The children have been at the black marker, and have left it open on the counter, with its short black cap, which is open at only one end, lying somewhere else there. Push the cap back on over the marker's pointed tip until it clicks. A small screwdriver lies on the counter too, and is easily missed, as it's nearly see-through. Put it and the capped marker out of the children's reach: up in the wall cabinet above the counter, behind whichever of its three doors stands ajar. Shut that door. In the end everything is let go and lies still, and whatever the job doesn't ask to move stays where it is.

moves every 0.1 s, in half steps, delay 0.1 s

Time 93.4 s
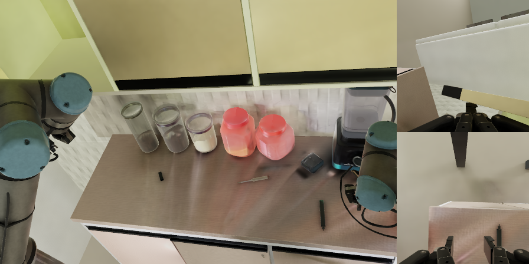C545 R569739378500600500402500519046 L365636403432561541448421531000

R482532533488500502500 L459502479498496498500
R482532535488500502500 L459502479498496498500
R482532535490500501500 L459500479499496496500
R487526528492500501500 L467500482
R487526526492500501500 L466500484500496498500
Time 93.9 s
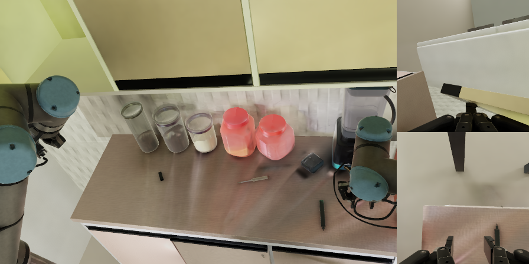C545 R566744383499600494402500519046 L359636400432562539446422531000

R485526526492500501500 L464500486498496498500
R483528528490498501500 L462500487
R484530530490498501500 L458500487498496498500
R482530533488498502500 L458500487498496496500
R482532533488500502500 L456500487
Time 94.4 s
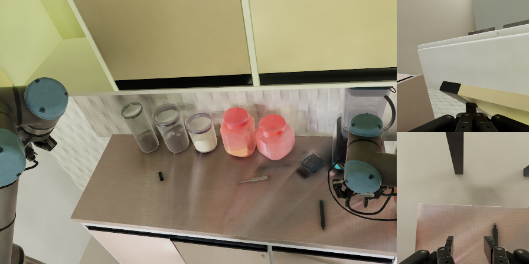C545 R564748386499600490402500518046 L354636398432563537445422530000

R482532535488500502500 L456500487499496496500
R482532535490500501500 L456500485499496496500
R485526528492500501500 L464500488
R485526526492500503500 L465500490500496498500
R485526526490500503500 L465500492
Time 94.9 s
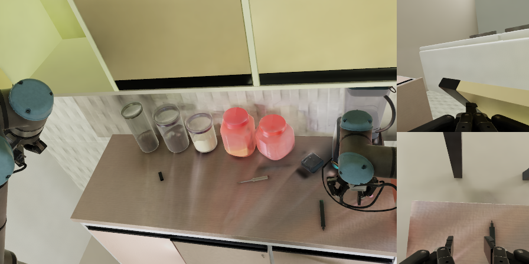C545 R562753391498599484402501518046 L347636396432565535442424529000

R483528528490500503500 L461500493498496498500
R482530531490500501500 L457500493
R482530533490500501500 L455500494498496498500
R482532533490500501500 L455500494498496496500
R482532533488498502500 L455500494
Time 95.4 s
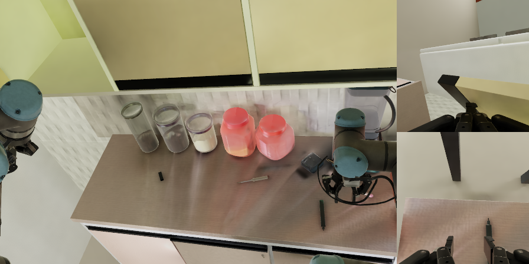C545 R559757396497598479402500518046 L342636395432566533441424529000

R482532533488498502500 L455500494498496496500
R485526526490498501500 L465500494
R485526526492500501500 L484502498500496498517
R485526528492500501500 L500502502500498500517
R484528530490500501500 L515504506500498500517
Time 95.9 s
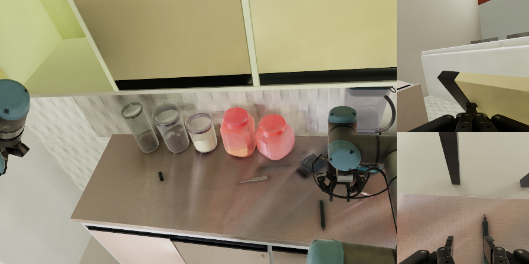C545 R557761400496597474401501517046 L336636394433567531439426528000

R482530531490500503500 L525504507500500500517
R480532533488500503500 L531504508500500500509
R480532533488500503500 L534504510
R480532533488500502500 L534504510
R482532533490500501500 L534504510
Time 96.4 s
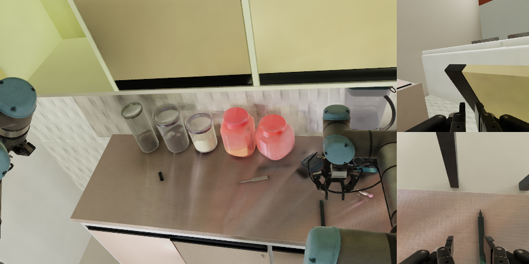C545 R554766404495595469401500517046 L339637396432567531439426528017

R485526526492500501500 L527504507
R485526524492500501500 L525508507500500500529
R487524524492500501500 L525512507500500500529
R487524524492500501500 L525516507500500500529
R487522522492500501500 L525518507500500500529
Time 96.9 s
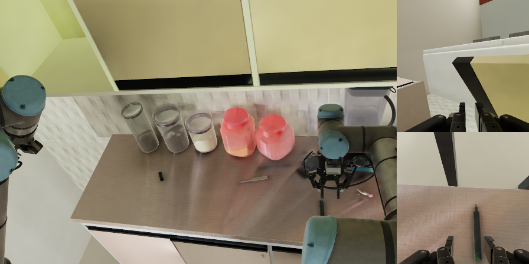C545 R552770408494593465401500517046 L343638397432567531439426528022

R487520522494500501500 L523520505500502500519
R488520520494500503500 L521518505
R488518518 L519516504
R490516515494500503500 L517514504
R492514515 L515514504
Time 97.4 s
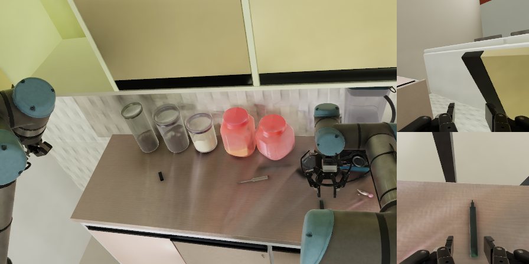C545 R550773411494592462401500517046 L347641398432567531439426528046

R492514513 L515512504
R494512513496498501500 L512512502
R493512511 L512510502
R493510511496500501500 L510510503
R495510509 L508508501
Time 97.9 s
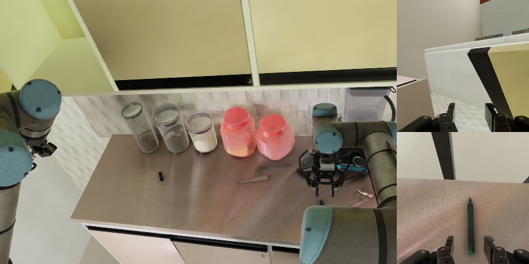C545 R549775413493591460401500517046 L349642398432567531439426528046

R495508509 L508508501
R495508507 L508506501
R495506507498500500500 L508506501
R495506507 L506506501
R497506506 L506506501
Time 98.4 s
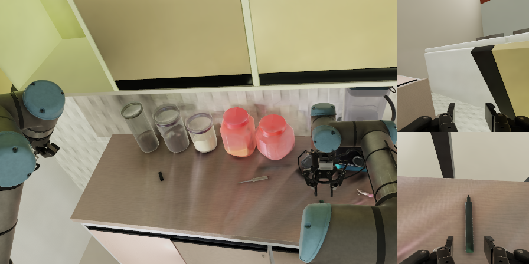C545 R548776414493591459401500517046 L350643398432567531439426528046

R497506506496500501500 L506506501
R497508506 L506506501
R497508506 L506506501
R495508507 L506506501
R495506507 L506506501
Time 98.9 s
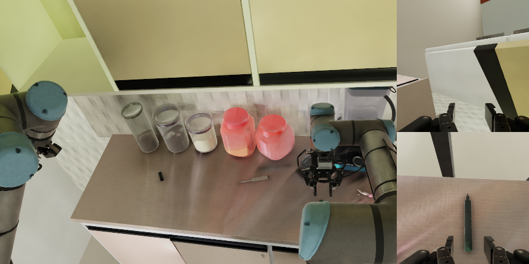C545 R548776415493590458401500517046 L351644399432567531439426528046

R495506507 L506506501
R497504504 L506504501
R499504504 L504502501
hold
hold
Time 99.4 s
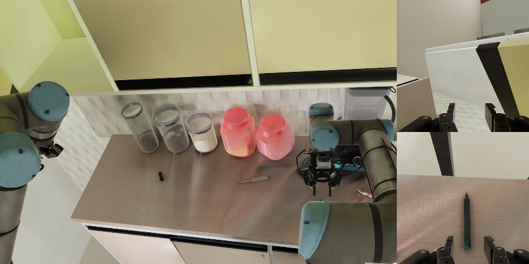C545 R547777416493590457401500517046 L351645399433567531439426528046

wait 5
L513516510496498502500
L550556542489496509500
L595622583480494519500
L632700618467492528500
L612680603473494524500
L615738612465492529500
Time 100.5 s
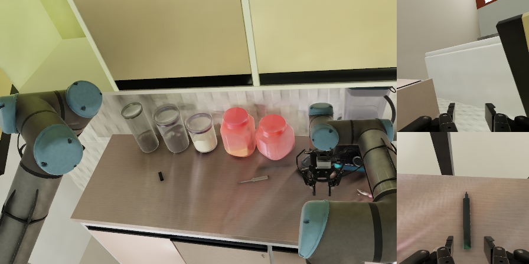C545 R547777416493590457401500517046 L362657407428564525444424533046

L579684581474494521500
L573736582467492524500
L558768573463490527500
L541722555471492522500
L526724543471492522500
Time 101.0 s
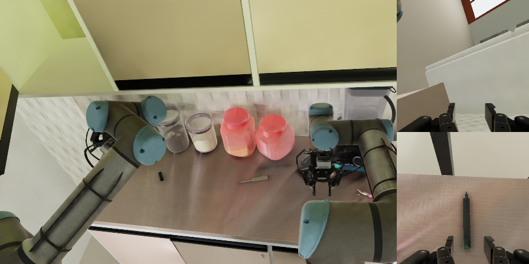C545 R547777416493590457401500517046 L376691421419557512452424543046

L511678527478494517500
L504628516483494512500
L499580508489496507500
L497544504495498505500
L496520502
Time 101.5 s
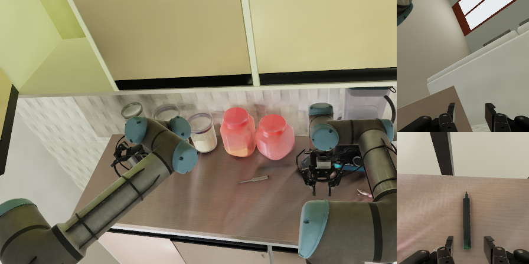C545 R547777416493590457401500517046 L378715426414551504457425550046

L496510501
L498504500
hold
hold
hold
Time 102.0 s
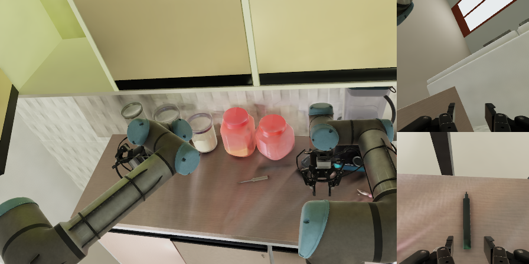C545 R547777416493590457401500517046 L378717426414551503458425551046

L500508502499494496500
L505532507498482488500
L516570518499464474500
L529614537499444458500
L544656561499426444500
L558692593501412427500
L565714629504404417500
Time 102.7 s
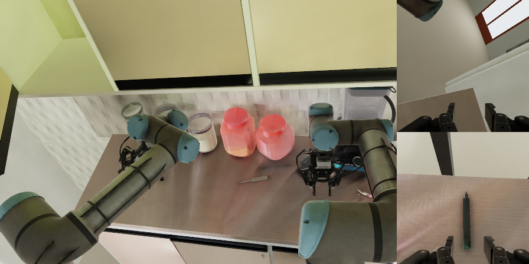C545 R547777416493590457401500517046 L381730429424563485437433540046

L552670612506426433500
L550670641509426428500
L543666664513428426500
L532664688516428421500
L519654697518432421500
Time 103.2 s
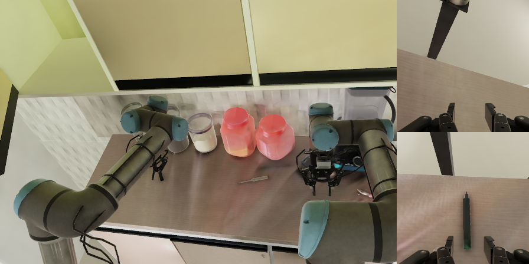C545 R547777416493590457401500517046 L389758448465586463407464504046

L505628683519442429500
L496594646515456446500
L494558599512472464500
L495532559507484479500
L498514532505492489500
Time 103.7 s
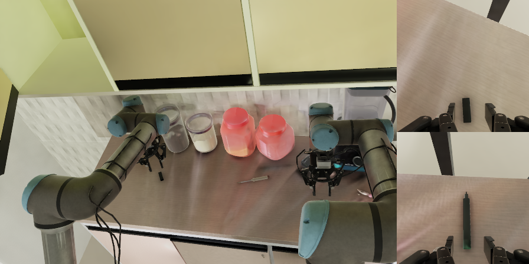C545 R547777416493590457401500517046 L390776471504594465403495476046

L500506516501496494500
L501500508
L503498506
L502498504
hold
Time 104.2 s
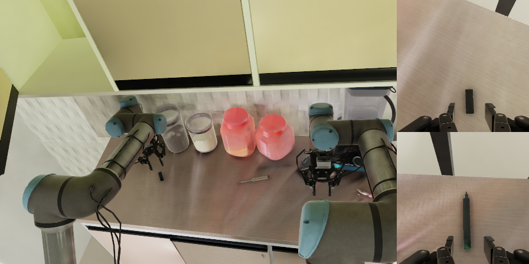C545 R547777416493590457401500517046 L389778475510594467404500472046

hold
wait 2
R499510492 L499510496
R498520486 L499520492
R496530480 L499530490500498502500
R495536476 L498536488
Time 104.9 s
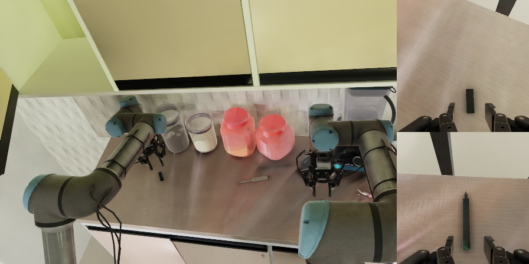C545 R547778416493590457401500517046 L390778475510594467404500472046

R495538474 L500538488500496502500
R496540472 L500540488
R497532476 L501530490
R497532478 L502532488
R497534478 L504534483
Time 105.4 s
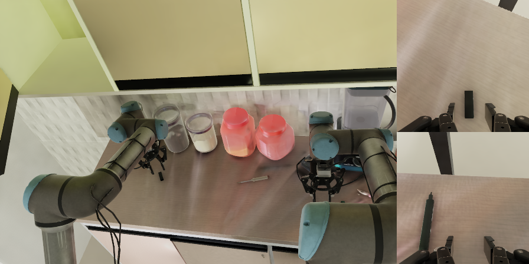C545 R547784412493590457401500517046 L389784473510594467404499471046

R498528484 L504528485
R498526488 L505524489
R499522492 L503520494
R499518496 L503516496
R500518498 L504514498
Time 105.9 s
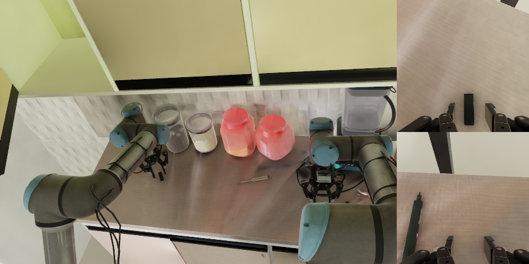C545 R546788410493590457401500517046 L390788472510594467404499471046

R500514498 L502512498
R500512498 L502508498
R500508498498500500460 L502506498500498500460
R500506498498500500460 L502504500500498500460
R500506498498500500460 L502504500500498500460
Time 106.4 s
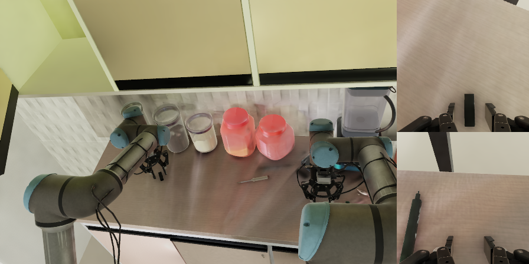C545 R546789410493590458401500517046 L390789472510594467404500470046

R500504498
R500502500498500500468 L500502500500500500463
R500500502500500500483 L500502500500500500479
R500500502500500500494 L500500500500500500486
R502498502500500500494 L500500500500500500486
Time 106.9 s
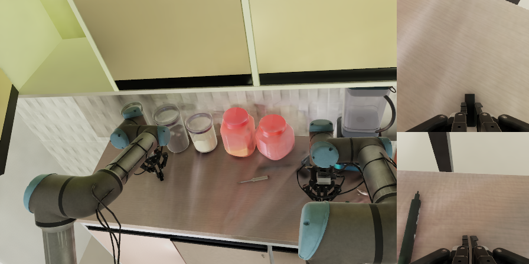C545 R546790409493590457401500517003 L390790472510594467405500470014

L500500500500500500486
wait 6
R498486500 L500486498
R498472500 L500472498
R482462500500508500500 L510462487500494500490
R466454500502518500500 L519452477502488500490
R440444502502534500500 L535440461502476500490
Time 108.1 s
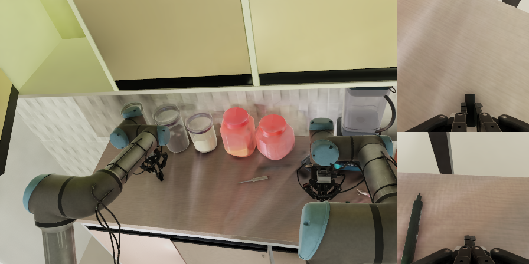C545 R546788409492590456402500518000 L390788471510594467405499469014

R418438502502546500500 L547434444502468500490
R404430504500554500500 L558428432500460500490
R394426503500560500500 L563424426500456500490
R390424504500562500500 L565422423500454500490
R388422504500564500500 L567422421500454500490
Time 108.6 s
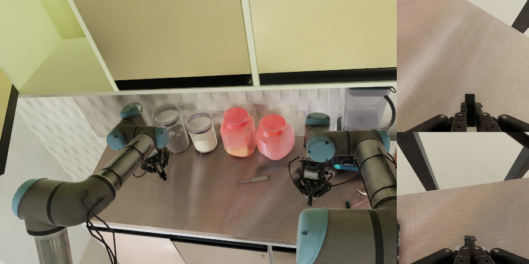C545 R536780410484590459407500537000 L396780464515594469410499455014

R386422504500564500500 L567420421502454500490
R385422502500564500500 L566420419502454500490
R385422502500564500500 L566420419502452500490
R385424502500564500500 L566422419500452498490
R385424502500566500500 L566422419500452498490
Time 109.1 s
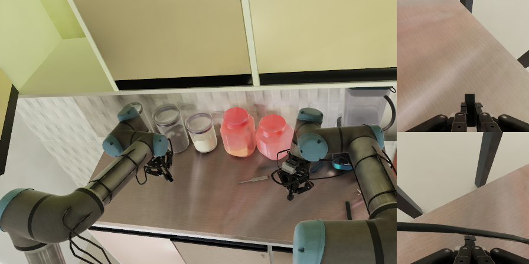C545 R518767411471590468427500568000 L407768451522594474426499433014

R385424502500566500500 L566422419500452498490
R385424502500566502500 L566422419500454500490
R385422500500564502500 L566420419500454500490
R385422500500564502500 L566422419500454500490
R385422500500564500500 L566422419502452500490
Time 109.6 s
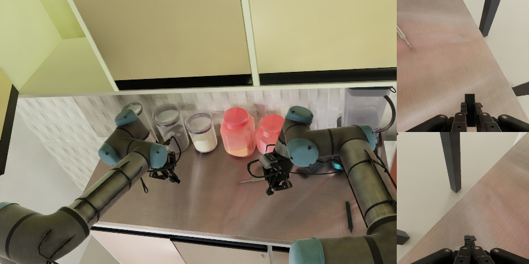C545 R501756411462590480454500589000 L418756439528594480445499417014

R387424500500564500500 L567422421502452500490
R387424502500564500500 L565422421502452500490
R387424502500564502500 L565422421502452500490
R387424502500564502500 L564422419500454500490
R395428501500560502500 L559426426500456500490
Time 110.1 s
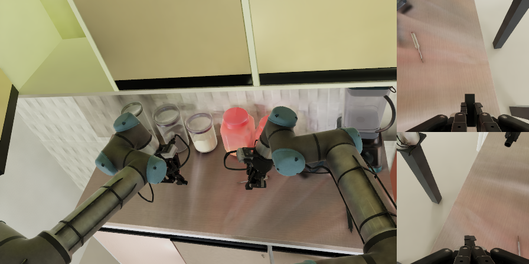C545 R484745412457590494486500599000 L428745427532594489467500406014

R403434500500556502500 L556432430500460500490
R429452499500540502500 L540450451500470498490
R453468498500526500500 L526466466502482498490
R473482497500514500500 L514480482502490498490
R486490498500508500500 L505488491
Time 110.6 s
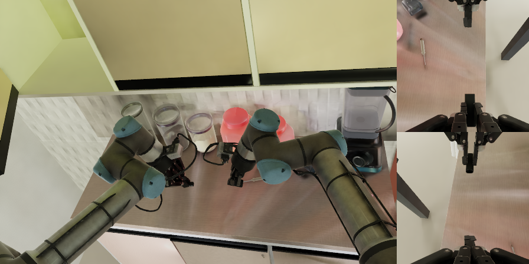C545 R472737412456590504511500599000 L435737418534594494485499401014

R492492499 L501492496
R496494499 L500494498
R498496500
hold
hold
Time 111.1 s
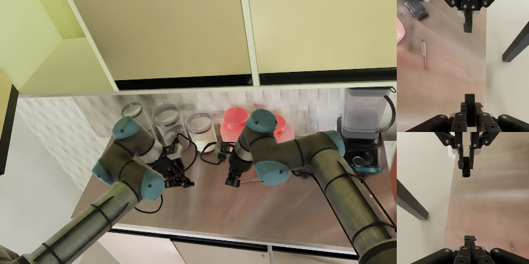C545 R470736412457590506514500599000 L436735417534594495487500401014

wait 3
R502502500
R510506503502496498500
R521512505501492496500
R536522512503486494500
R550532516505480491500
R565542520506474487500
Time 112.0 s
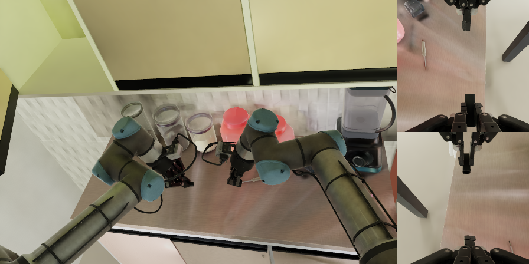C545 R472736413457590506511499599000 L436735417534594495486500401014

R579548522508470485500
R594556524508464483500
R608560525508458481500
R620568523508452481500
R630572520506448481500
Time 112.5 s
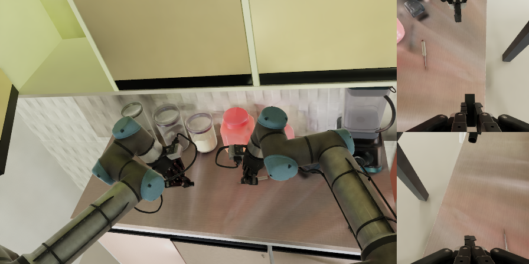C545 R483742416463593504496495600000 L436735417534594495486500401014

R637574517506444481500
R645576512504440481500
R650578507502436482500
R656578503498434482500
R659578496496432484500
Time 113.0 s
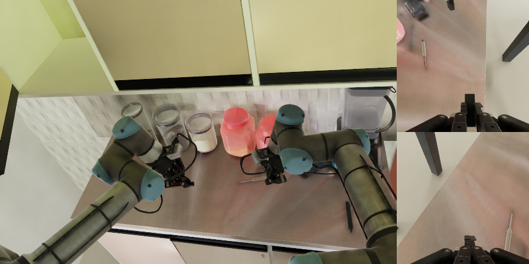C545 R505754419474596497464493593000 L436735417534594495486500401014

R660576490494430487500
R659572486493430491500
R657570480491430493500
R654568475487430496500
R649564469486430498500
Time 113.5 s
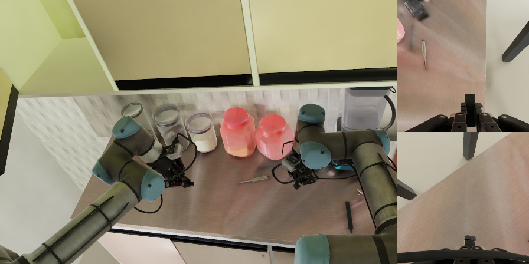C545 R529764418483598487432498574000 L436735417534594495486500401014

R643560466486432500500
R634554463484436502500
R626548464484438504500
R616546463485444506500
R606540462485448508500
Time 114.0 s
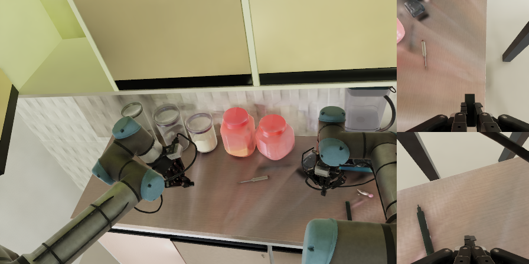C545 R550772413490596475411503546000 L436735417534594495486500401014

R594536466487454508500
R583530467489458507500
R569526473489466507500
R554522477491472507500
R538518481493480505500
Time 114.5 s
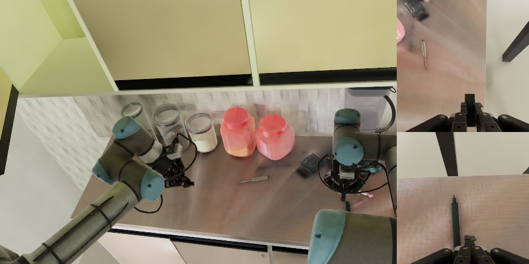C545 R564777408494594467403501523000 L436735417534594495486500401014

R523512487494488503500
R513508492496494502500
R507506495
R504504498
R502504500
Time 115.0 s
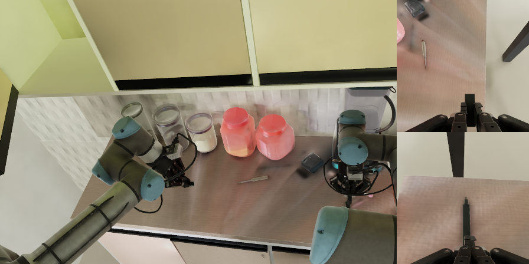C545 R568778406494593465401500517000 L436735417534594495486500401014

hold
hold
hold
hold
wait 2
R500508498502500500540
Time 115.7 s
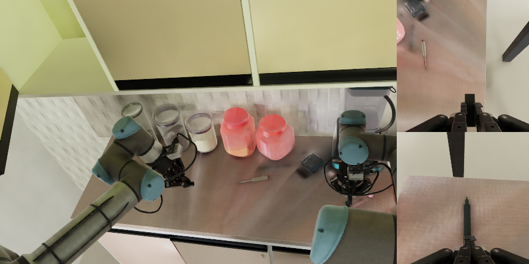C545 R568779406494593464401500517000 L436735417534594496486500401014

R500516498502498500540
R500524498502498500540
R499524496500498500540
R499524496500498500532
R499524494500498500517
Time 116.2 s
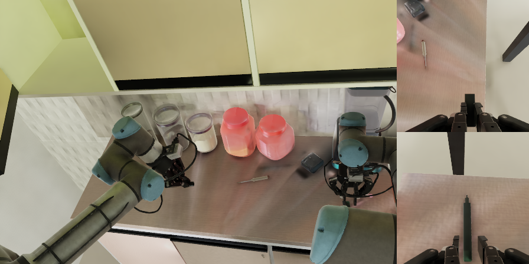C545 R568781406494593465401500516035 L436735417534594496486500401014

R499524494500498500505
R499524494500498500505
R499522494
R499518494
R499516496
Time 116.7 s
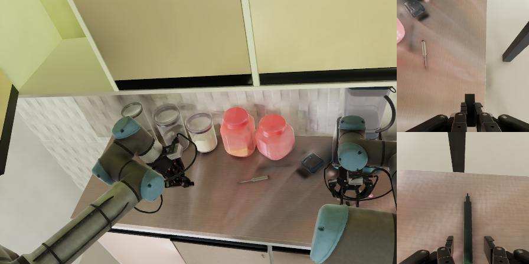C545 R568784406494594465401500516046 L436735417534594496486500401014

R499516496
R500516498
R500514498
R500514498
R500512498
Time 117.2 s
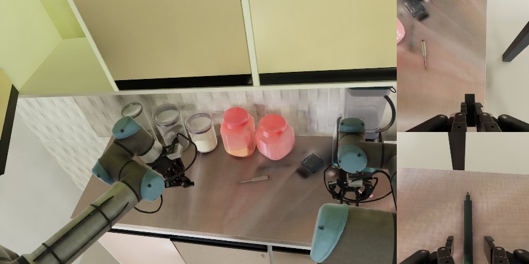C545 R568786406494594465401500516046 L436735417534594496486500401014

R500512498
R500510498
R500510498
R499510496
R499510496
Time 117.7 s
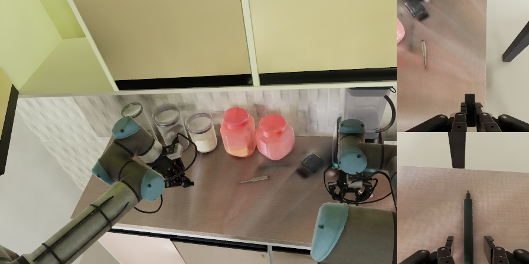C545 R568788406494594465401500516046 L436735417534594496486500401014

R499510496
R500510498
R500510498
R500510498
R500510498
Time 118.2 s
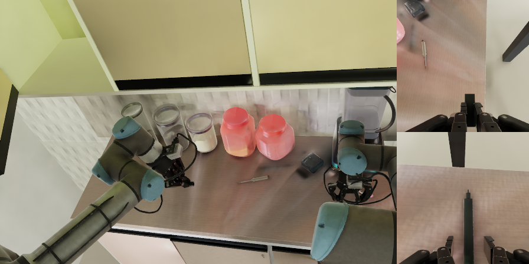C545 R568789406494594465401500516046 L436735417534594496486500401014

R500508498
R500506498
R500504498
hold
hold
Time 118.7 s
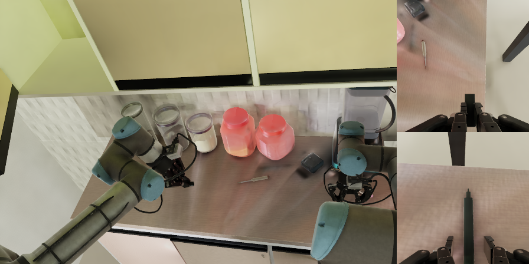C545 R568790406494593465401500516046 L436735417534594495486500401014

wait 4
R498500500500500500460
R500500500500500500460
R500500500500500500460
hold
R500500500500500500469
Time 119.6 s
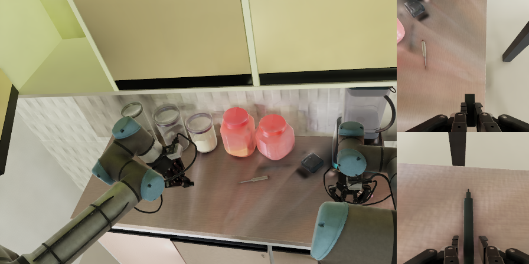C545 R568790405494593465401500515024 L436735417534594495486500401014

R500500500500500500484
R500500500500500500486
R500500500500500500486
R500500500500500500486
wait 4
R500486500
R500472500
R499452494
R499432490
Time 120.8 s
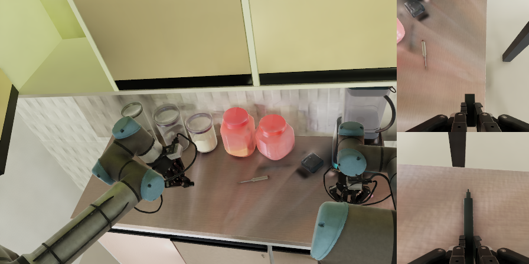C545 R568790405494593464401500515014 L436735417534594495486500401014

R499442492
R499456494
R499472496
R500484500
R500488500
